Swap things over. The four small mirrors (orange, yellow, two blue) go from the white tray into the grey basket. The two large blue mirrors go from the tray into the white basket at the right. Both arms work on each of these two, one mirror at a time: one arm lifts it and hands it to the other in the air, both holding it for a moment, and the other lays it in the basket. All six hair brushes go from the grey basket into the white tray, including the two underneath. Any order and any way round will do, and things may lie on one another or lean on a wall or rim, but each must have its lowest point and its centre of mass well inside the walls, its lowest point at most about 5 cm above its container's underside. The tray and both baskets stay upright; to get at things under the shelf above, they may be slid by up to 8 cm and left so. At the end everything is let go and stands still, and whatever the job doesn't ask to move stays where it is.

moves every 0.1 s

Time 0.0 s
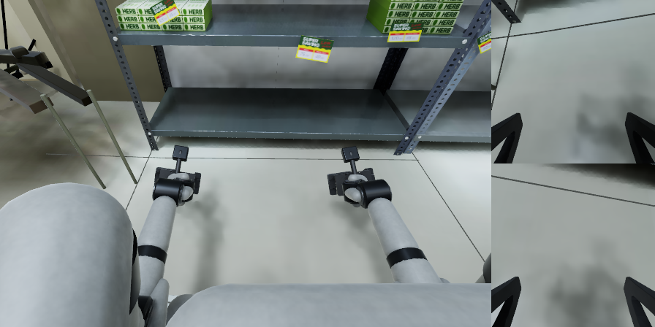C545 R589657389511565575598480503089e580605271 L449656388485565574598522500089e461604271

R500493500e500493500 L500493500e500493500
R502485501e500486501 L499486500e500486500
R502479502e500480501 L499480500e500480500
R501477501e500478501 L500478500e500478500
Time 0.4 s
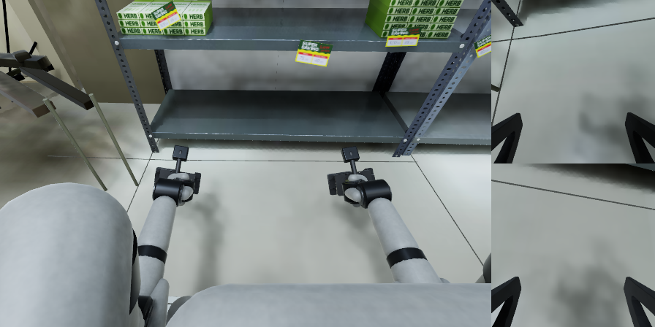C546 R585658390511565575598480503089e576605272 L446657390485565574598522500089e458605273

R501476501e500478501 L500478500e500478500
R501477501e500478501 L500478500e500478500
R501477501e501478501 L499478500e499478500
R501477501e501478501 L499478500e499478500
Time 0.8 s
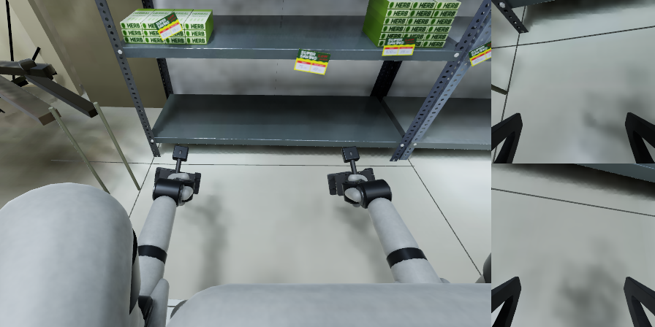C546 R584659386512565575598480502089e574606268 L445658387486565575598522499089e455605269

R501477501e500478501 L500478501e500478500
R501477501e500478501 L500477501e500478500
R501477501e500478501 L500478500e500478500
R501477501e500477501 L499478500e500478500
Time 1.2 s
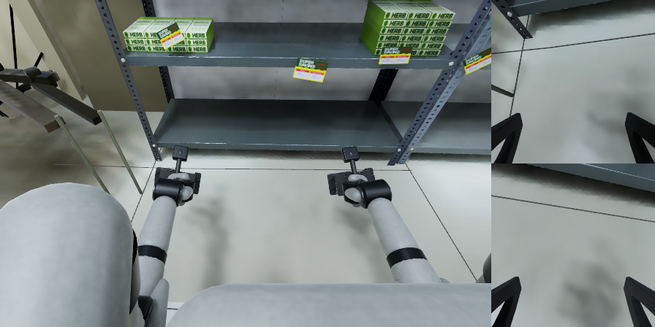C546 R585658386510565575598480504089e577605268 L446657384484565574598522502089e459604267

R501477501e500477501 L499478500e500478500
R501476501e500477501 L500478500e500478500
R502477501e500478500 L500478500e500478500
R501477501e500478501 L500478500e500478500
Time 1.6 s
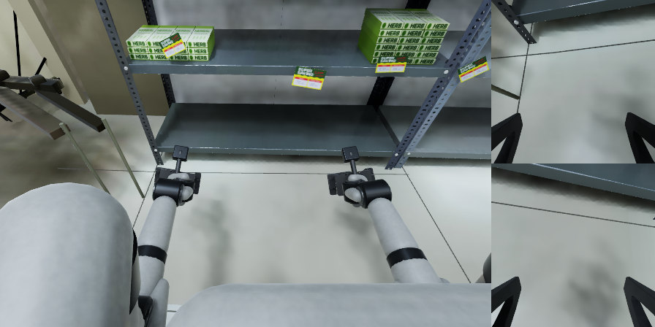C546 R585654389512565575598480502089e575602271 L446653389486565575598522500089e457601272

R501477501e500478501 L499478500e500478500
R501477501e500478501 L500478500e500478500
R501477501e500478500 L500478500e499478500
R501477501e500478501 L500477500e500478500
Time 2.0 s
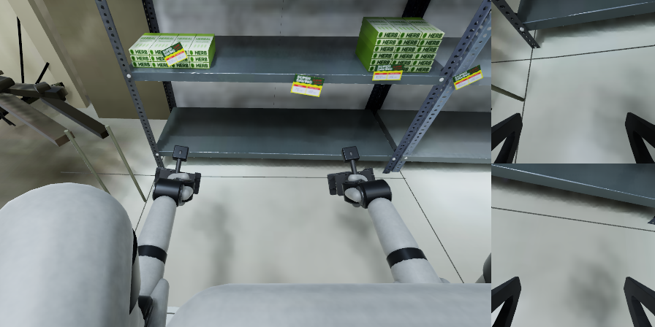C546 R580657390512565575598480502089e570604272 L440656390486565575598522500089e452604273

R501477501e500477500 L499477501e500478500
R501477500e500477500 L500477501e500477500
R501477501e500477500 L500479500e500477500
R501477501e500477501 L499479500e500478500
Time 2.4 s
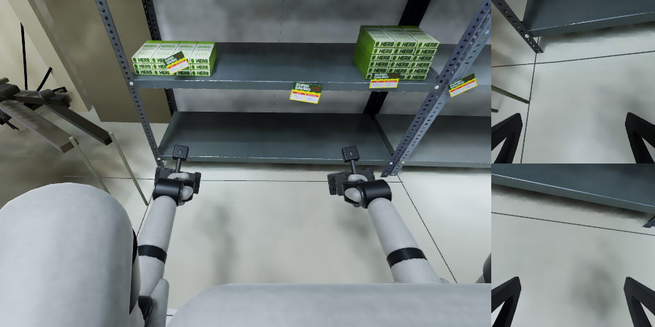C545 R583653389511565575598480504089e575601271 L444652388485565575598522501089e457600270

R501477501e501478501 L499479499e500478500
R501477501e500478500 L499479499e499478500
R501477501e500478501 L499479500e499478500
R501477501e500478501 L500479500e500478500
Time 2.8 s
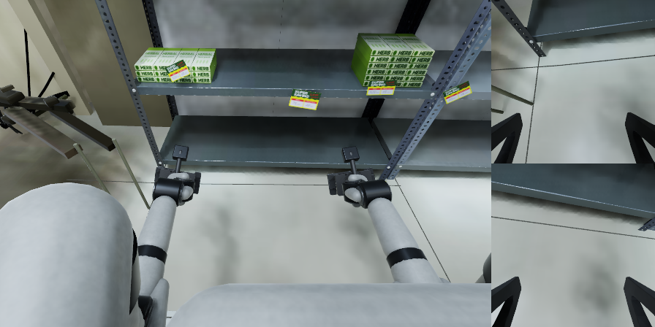C546 R581656384512565575598480502089e571603266 L442654384486565575598522500089e453602267

R501477501e500478501 L500478500e500478500
R501477501e500477501 L500478500e500478500
R501477501e500477501 L499479500e500478500
R501477501e500478500 L499479500e500478500
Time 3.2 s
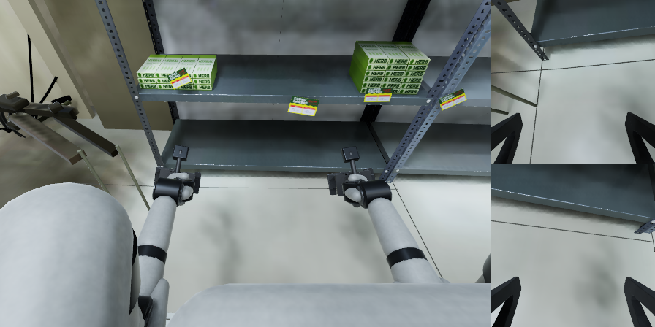C546 R584656383512565575598480502089e574603265 L445655383486565575598522500089e456602266

R501477501e500478500 L499479500e500478500
R501477501e500478501 L500479500e500478500
R501477501e500477501 L500478500e500478500
R501477501e500477501 L499478500e499478500
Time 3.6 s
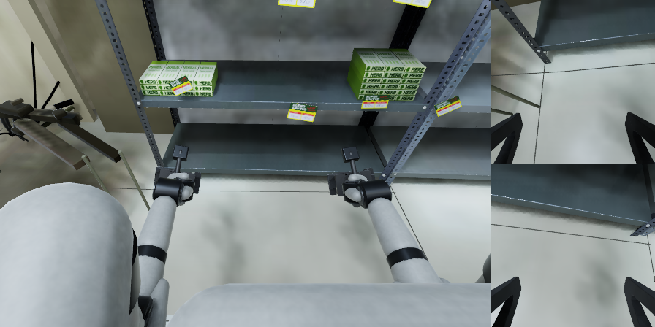C546 R582661385512565575598480502089e573609267 L443660386486565575598522500089e454608268

R500477500e500478500 L499479500e499478500
R500477500e500478500 L499479500e500478500
R501477501e500477501 L499479499e500478500
R501477501e500477501 L500479499e500478500
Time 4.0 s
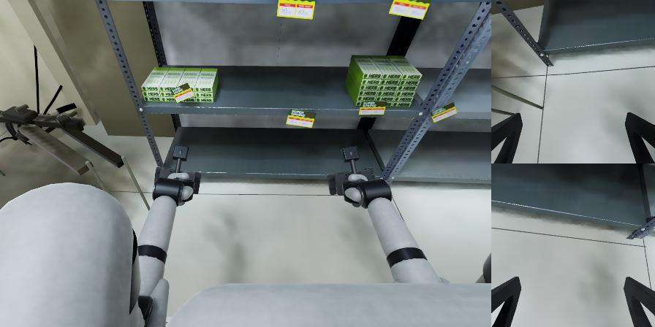C545 R584654385513565575598480501089e573602267 L445653387487565575598522498089e455601270

R501478500e500478500 L500479500e500478500
R500478500e500478500 L500479500e500478500
R500478501e500478501 L499478500e500478500
R501477501e500477501 L499478500e499478500
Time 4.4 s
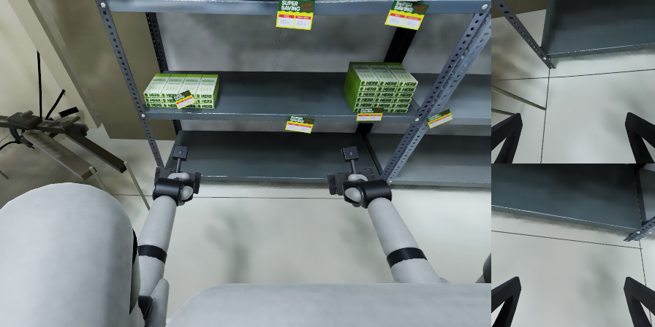C546 R582654384512565575598480502089e572601266 L443653385486565575598522499089e453600268

R501477501e500478500 L499479500e500478500
R500477500e500478500 L499479500e500478500
R500478500e500478500 L500479499e500478500
R501478500e500477500 L499478500e499478500
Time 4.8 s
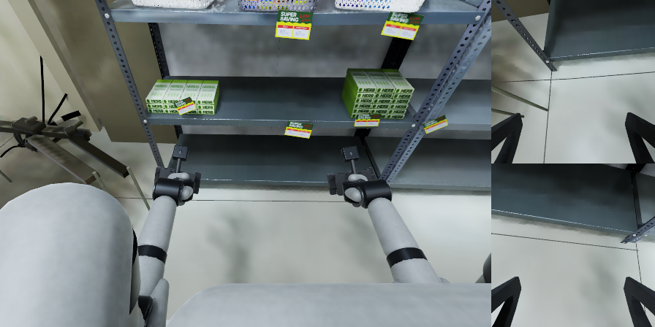C544 R585653384513565575598480501089e574601266 L446652387487565575598522498089e455600269

R501478501e500477501 L499479500e500478500
R501478501e500478501 L500479500e500478500
R500477501e500478500 L500479500e500478500
R500477500e500478500 L499479500e500478500
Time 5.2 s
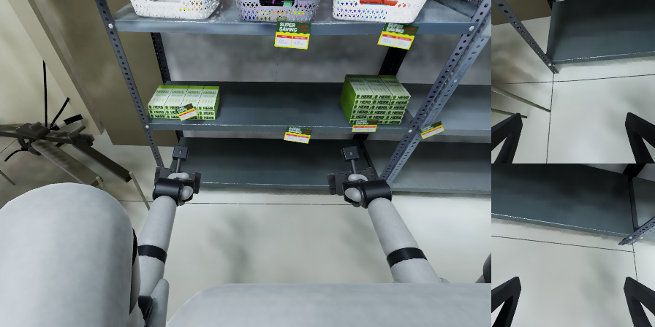C545 R585653387511565575598480503089e576601269 L446652386485565575598522500089e457600269

R501477500e500478500 L499478500e500478500
R501478500e500477500 L499479499e499478500
R501478501e500477501 L499479499e499478500
R501478501e500477501 L499479500e500478500
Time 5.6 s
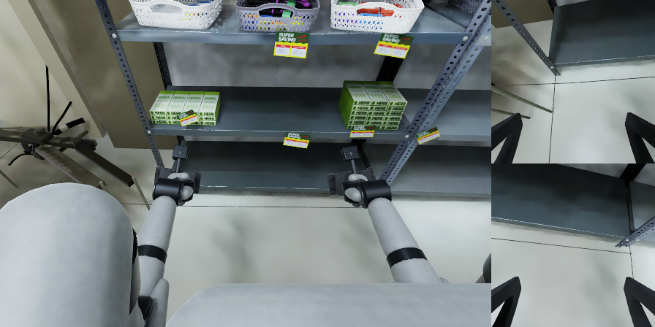C545 R582656386512565575598480502089e573604268 L443655386486565575598522500089e454603269

R500477501e500478500 L500478500e500478500
R500483500e500484500 L500484500e500484500
R500490500e500491500 L499492500e500491500
R501497500e500496500 L499497500e500496500
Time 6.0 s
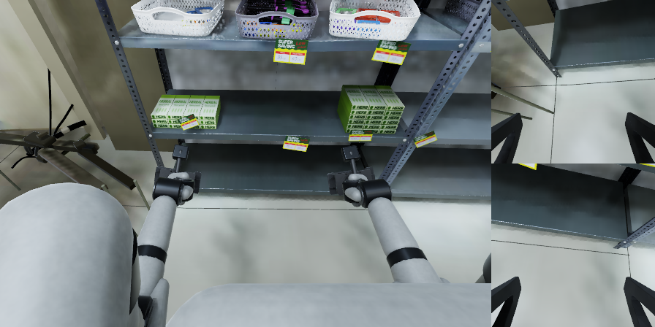C546 R583656384512565575598480502089e573603266 L444655385486565575598522499089e454603268

Re500497501 Le500497500
Re500498501 Le500498500
Re500498500 Le500498500
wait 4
R500492500e500492500 L500493500e500492500
R500485500e500485500 L500486500e500485500
R500480500e500480500 L500480500e500480500
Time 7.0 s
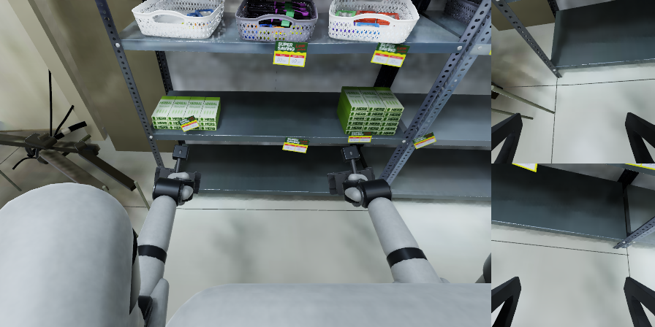C546 R583655384512565575598480502089e573603266 L444654385486565575598522499089e454602268

R500478500e500478500 L500479500e500479500
R500478500e500478500 L500478500e500478500
R500479500e500478500 L500478500e500478500
R500478500e500478500 L500478500e500478500
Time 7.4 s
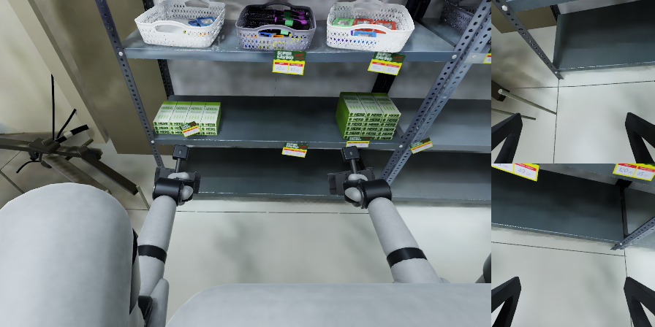C546 R584655386511565575598480503089e574603268 L445654386485565575598522500089e456602269

R500477500e500478500 L501478500e500478500
R500478500e500478500 L500478500e500478500
R500478500e500478500 L500478500e500478500
R499478500e500478500 L500478500e500478500
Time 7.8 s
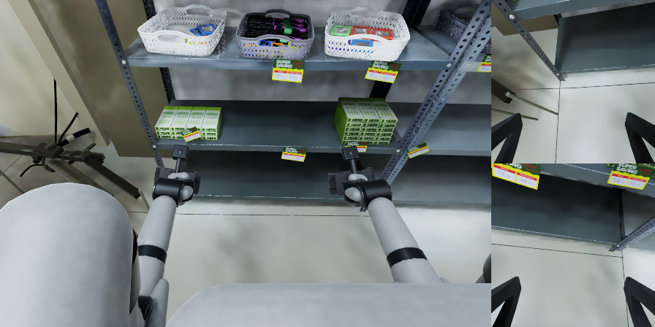C546 R583657386511565575598480503089e574605268 L444656386485565575598522500089e456604269

R500478500e500478500 L500478500e500478500
R500478500e500478500 L500479500e500478500
R500478501e500478500 L500478500e500478500
R499478501e500478500 L500479499e500478500
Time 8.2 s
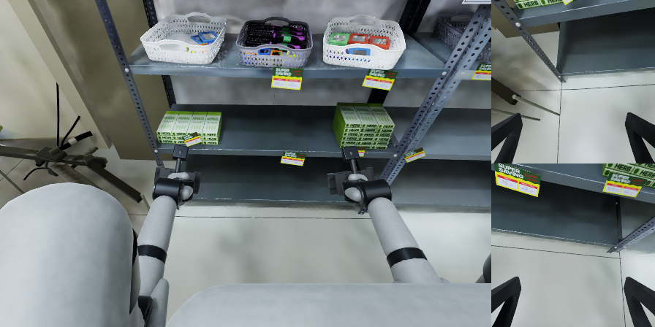C545 R583653387512565575598480502089e573601269 L444652388486565575598522499089e455600271

R499478500e500478500 L500479500e500478500
R500477500e500478500 L500478500e500478500
R500477501e500478500 L501478500e500478500
R499477501e500478500 L501478500e500478500
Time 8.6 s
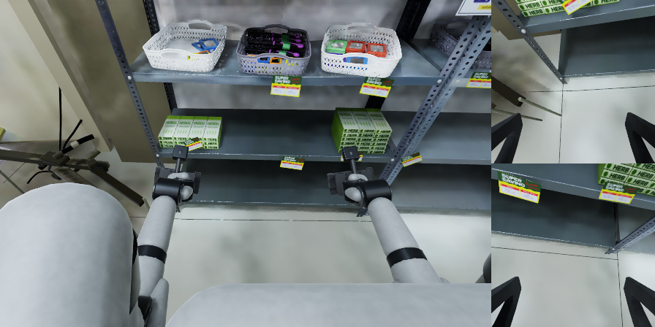C546 R585656383512565575598480502089e576604265 L446655383486565575598522500089e457603266

R500477501e500478500 L500478500e500478500
R500478500e500478500 L500478500e500478500
R500478500e500478500 L500478500e500478500
R500478500e500478500 L500478500e500478500
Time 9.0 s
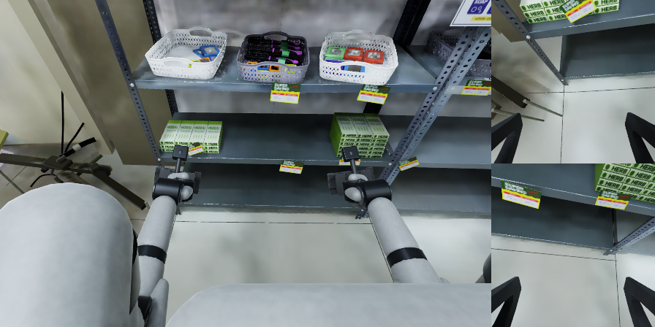C546 R583656386511565575598480503089e574604268 L444655386485565575598522500089e456603268

R500478500e500478500 L500479500e500478500
R500478500e500478500 L500478500e500478500
R500477501e500478500 L501478500e500478500
R499477501e500478500 L501478500e500478500
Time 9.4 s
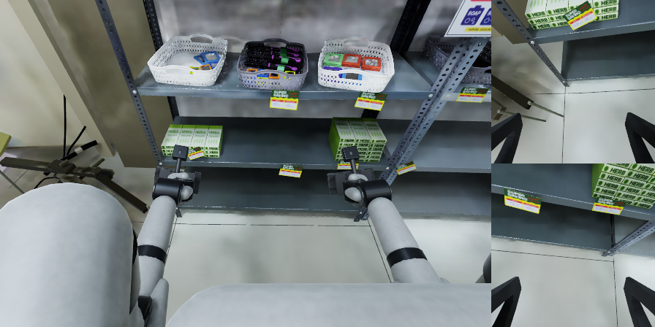C546 R579654384513565575598480501089e567602266 L440653387487565575598522498089e449601269

R499477500e500478500 L500478500e500478500
R500478500e500478500 L500478500e500478500
R500478500e500478500 L500478500e500478500
R500478500e500478500 L500478500e500478500
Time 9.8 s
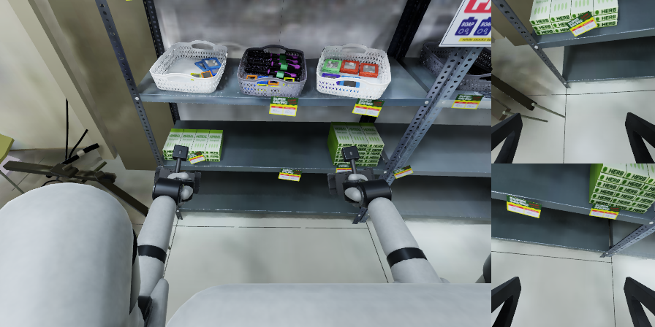C545 R582659385512565575598480502089e572606267 L443658386486565575598522499089e453605269

R500478501e500478500 L500478500e500478500
R500478501e500478500 L500478501e500478500
R500477500e500478500 L500478500e500478500
R500477500e500478500 L500478500e500478500
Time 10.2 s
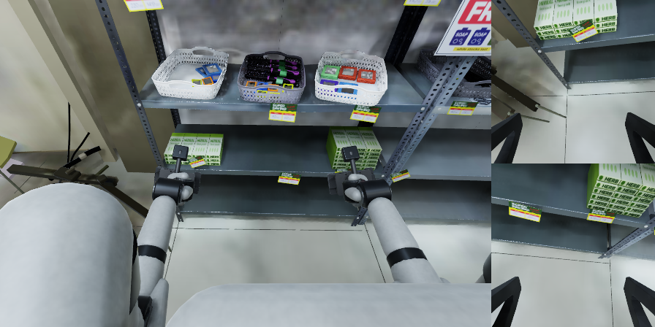C546 R582655380512565575598480502089e571603262 L443654382486565575598522499089e453602264

R500478500e500478500 L500478500e500478500
R500478500e500478500 L501478501e500478500
R500478500e500478500 L501478501e500478500
R500479501e500480500 L500480500e500480500
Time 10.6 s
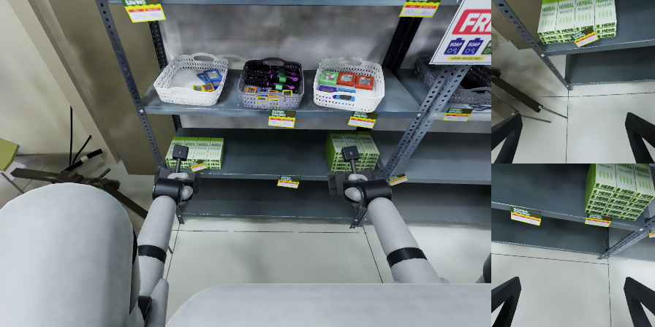C546 R583656387512565575598480502089e573604269 L444655387486565575598522500089e455603270

R500486501e500487500 L500487500e500487500
R500493500e500493500 L500493500e500494500
Re500498500 L500498500e500498500
Re500499500 Le500499500
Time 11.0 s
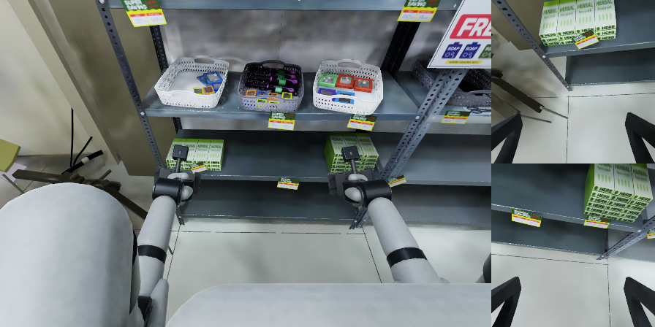C546 R583656384512565575598480502089e574604266 L443655384486565575598522500089e454603267

Re500499500 Le500499500
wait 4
R501486495501500502500 L500486495501500498500
R501473490501500503500 L499472490501500497500
R505455484502500504500 L497454483502500495500
R507450477501501505500 L495448477502500493500
